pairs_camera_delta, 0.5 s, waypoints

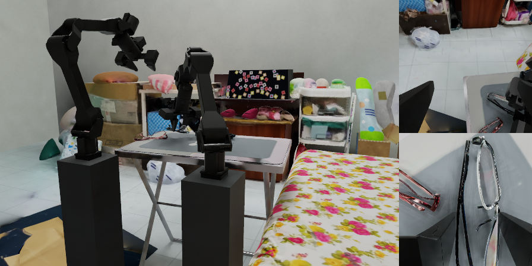R -91 -19 1359, -20 89 42, 80 -10 60, 40. L -231 -270 1334, 33 47 82, 91 7 -41, 86. Camera 294, 0 -98 -20

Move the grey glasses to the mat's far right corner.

R: position x=+0 y=-28 z=-5 rotation rx=+0.6 ry=+0.0 rz=+0.1 grip=-5 | L: position x=+0 y=+0 z=+0 grip=+1
